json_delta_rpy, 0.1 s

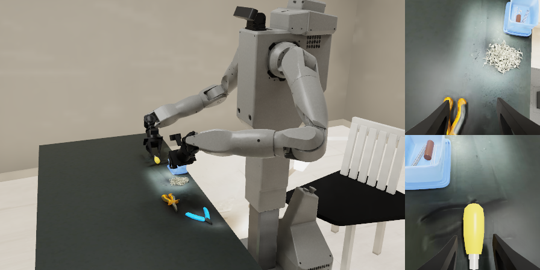R 507 -283 33, 5 80 -60, 100 -6 0, 37. L 517 139 154, 14 -69 -71, -98 -20 0, 48. Camera 959 1704 881, -32 -88 -34, -94 34 0

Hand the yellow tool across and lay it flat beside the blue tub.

{"right": {"position": {"x": 0.3, "y": -3.8, "z": 9.9}}, "left": {"position": {"x": -0.1, "y": 0.7, "z": 0.3}, "grip": 0.55}}
